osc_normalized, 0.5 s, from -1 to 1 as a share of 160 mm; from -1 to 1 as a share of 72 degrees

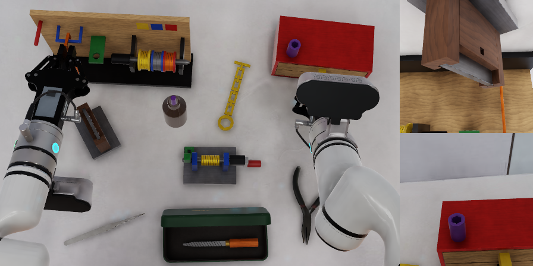R 475 -145 42, 69 -4 -72, -6 -100 -1, 23. L 484 245 117, 95 -5 -30, 5 100 -1, 7. Camera 157 26 916, 26 2 -96, 7 -100 0

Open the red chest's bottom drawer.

[0.022, -0.005, -0.026, 0.000, -0.007, -0.001, 0.09, -0.163, 0.003, 0.052, 0.001, 0.003, -0.003, 0.63]
